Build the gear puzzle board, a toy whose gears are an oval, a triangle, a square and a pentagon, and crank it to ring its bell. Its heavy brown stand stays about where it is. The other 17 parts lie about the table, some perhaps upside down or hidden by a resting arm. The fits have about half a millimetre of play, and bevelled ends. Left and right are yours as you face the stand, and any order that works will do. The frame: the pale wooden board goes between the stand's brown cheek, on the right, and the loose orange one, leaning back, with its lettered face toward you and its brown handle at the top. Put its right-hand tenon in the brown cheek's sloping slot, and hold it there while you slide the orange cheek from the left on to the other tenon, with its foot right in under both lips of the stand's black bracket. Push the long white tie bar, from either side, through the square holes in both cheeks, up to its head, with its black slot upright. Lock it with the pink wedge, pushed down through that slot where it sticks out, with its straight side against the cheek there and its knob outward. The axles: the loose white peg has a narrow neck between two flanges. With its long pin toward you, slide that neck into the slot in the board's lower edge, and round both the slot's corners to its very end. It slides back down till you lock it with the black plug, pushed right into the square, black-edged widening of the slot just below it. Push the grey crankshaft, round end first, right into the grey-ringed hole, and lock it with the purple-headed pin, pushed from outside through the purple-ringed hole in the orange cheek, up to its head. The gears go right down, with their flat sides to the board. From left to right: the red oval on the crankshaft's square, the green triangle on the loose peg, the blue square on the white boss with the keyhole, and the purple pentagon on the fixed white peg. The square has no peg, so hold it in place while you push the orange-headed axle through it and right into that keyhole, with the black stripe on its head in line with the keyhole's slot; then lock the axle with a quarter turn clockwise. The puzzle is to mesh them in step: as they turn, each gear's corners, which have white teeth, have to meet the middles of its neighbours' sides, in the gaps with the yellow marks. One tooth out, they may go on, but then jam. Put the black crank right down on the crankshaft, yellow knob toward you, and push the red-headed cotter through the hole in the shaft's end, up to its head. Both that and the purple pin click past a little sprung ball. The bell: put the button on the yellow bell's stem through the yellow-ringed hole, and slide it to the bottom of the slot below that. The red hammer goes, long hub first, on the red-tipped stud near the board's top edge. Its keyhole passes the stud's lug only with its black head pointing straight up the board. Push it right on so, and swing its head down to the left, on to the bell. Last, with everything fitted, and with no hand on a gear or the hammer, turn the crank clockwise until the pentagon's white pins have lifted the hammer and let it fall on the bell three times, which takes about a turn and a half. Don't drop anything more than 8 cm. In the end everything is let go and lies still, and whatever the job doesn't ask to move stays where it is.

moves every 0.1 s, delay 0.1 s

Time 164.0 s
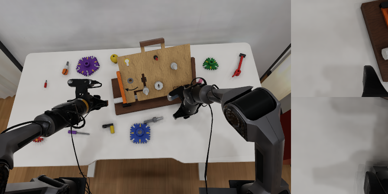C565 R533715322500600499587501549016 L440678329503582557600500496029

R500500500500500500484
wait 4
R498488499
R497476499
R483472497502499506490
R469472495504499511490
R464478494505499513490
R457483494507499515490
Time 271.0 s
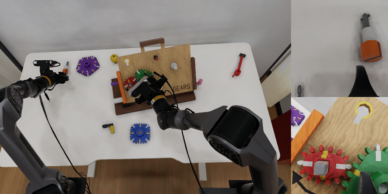C565 R487673349461533586576458550027 L384705375501572569600501498044

R500503503
R500502503
R500503504
R500505506
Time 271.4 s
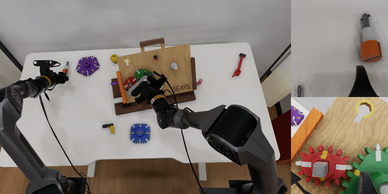C565 R487674350461533586576458550027 L384705375501572569600501498044

R500504505
R500502502
R501502501
R501502501
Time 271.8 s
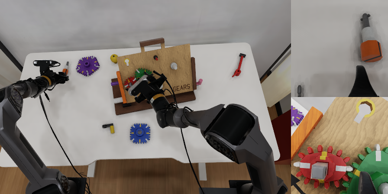C565 R487674351461532586576458550027 L384705375501572569600501498044

R501502501
R501502501
R501502501
R501502501
R500500500
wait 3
R501503501
R503506502499501499490
R504508502
R503507502
R503507502
R504507502
R503507502
R503507502
R503507502
R503507502
R503507502
R502504500
R501501499500500500490
R500500499500500500515
R500500499500500500515
R500500499500500500512
hold
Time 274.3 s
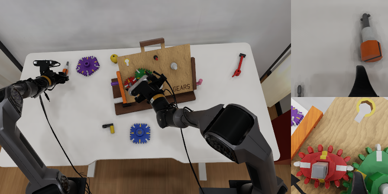C565 R487674351461533586576458550041 L384705375501572569600501498044

hold
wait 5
R505496489
R510493478
R508484473502494502508
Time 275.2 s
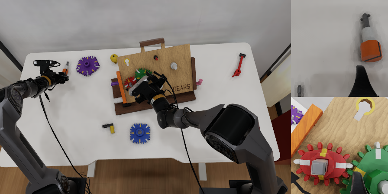C565 R488674348461533586575458550041 L384705375501572569600501498044

R501475472505487505508
R492475478506481506500
R485477482505477506500
R485488483503476504500
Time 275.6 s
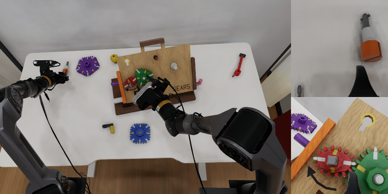C565 R487668341448527581570459559048 L384705375501572569600501498044

R486497480500476502500
R490511475497476500500
R493520472494476498500
R497529471492479496500
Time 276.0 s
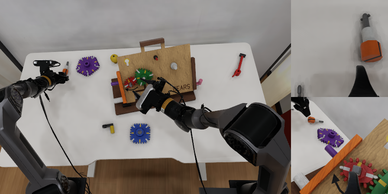C565 R483668335428526564553461575048 L384705375501572569600501498044

R500538471490481494500
R502535476491486495500
R506535476490488495500
R508536475489488494500
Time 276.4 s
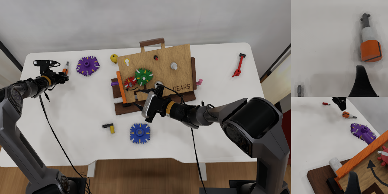C565 R482678327417535544533467588048 L384705375501572569600501498044

R508537475489489494500
R510538473488489494500
R513538472487489494500
R513535473487490494500
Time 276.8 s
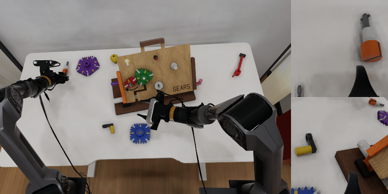C565 R484688320415543530522476595048 L384705375501572569600501498044

R514533472487490494500
R514529473488491495500
R513525475490493495500
R512521479491494496500
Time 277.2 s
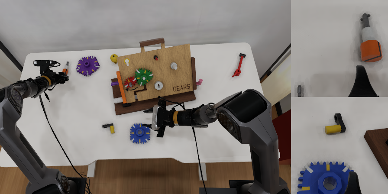C565 R488698311415551514509489599048 L384705375501572569600501498044

R508514485494496497500
R508512487495497498500
R508511488495497498500
R508511488495497498500
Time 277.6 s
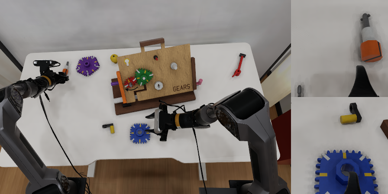C565 R490701307416553508505493600048 L384705375501572569600501498044

R507511489495498498500
R507510489495498498500
R507509489495498498500
R507509489496498498500
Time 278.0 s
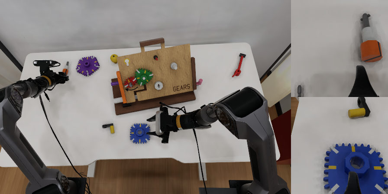C565 R491703305416555503502497600048 L384705375501572569600501498044

R506508491496498498500
R505506493497499498500
R504505495
R504504496
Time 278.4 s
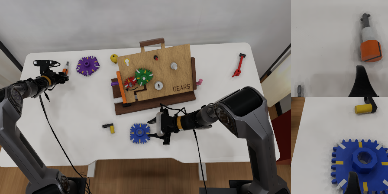C565 R492704304417555501501499600048 L384705375501572569600501498044

R504504497
R504504497
R503504497
R502503497
R502502499
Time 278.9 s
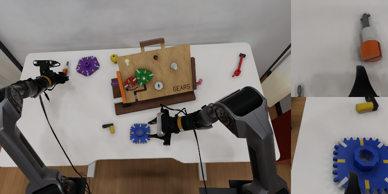C565 R492705303417556500501500600048 L384705375501572569600501498044

hold
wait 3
R491506499
R483511499500501500500
R480511500
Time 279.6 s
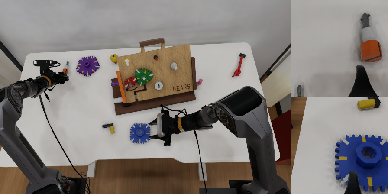C565 R492707302418557499500502600048 L384705375501572569600501498044

R479508503
R481505504502501502500
R483504505502501502500
R485503504
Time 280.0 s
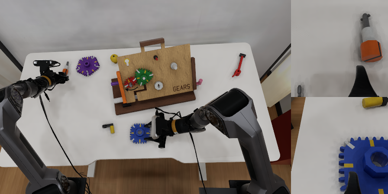C565 R487711301418557499501503600048 L384705375501572569600501498044

R487502504
R487501504
R487501505
R487501505
